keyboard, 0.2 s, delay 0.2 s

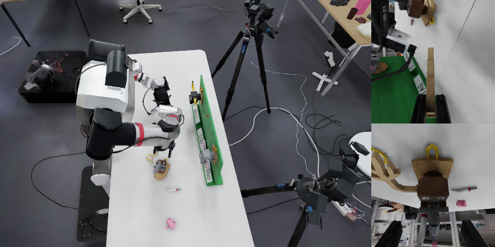R -135 1162 604, -19 73 -66, 95 -2 -30, 75. L -103 1175 849, 33 52 -79, -33 85 42, 10. Camera 1285, 0 82 57, 100 0 0

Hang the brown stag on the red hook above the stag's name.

R> a1 f9 s8 L> x10
